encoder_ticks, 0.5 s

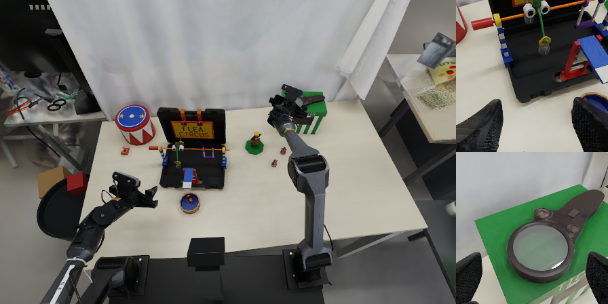R joints 3 129 -106 -66 40 84, 607 -344 199, 72 -49 -49, -56 -83 -1, 88. L joints 1 49 -23 -44 25 55, 245 233 194, 71 -29 -64, -37 -93 0, 60. Camera -112 -33 950, 54 -3 -84, -5 -100 0
2086,3512,842,1301,2506,3007,88,2056,2610,1789,1544,2335,2678,60

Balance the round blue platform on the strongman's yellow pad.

2094,3501,847,1297,2527,3014,89,2056,2610,1789,1544,2335,2678,61
